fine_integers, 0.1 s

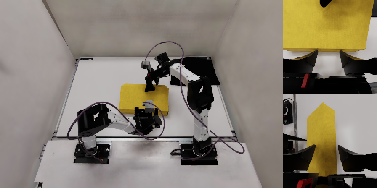R 379 -12 141, -5 81 -58, 96 -11 -24, 82. L 225 -8 64, 92 -6 -38, -6 -100 1, 85. Camera -209 2 946, 54 2 -84, 1 -100 -2
37864,-1207,14073,-17835,-14092,-6625,8246,22455,-772,6367,25757,-695,17267,8540

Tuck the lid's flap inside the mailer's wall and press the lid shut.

37879,-1208,14581,-17813,-14218,-6746,8284,22450,-782,6370,25764,-697,17283,8596
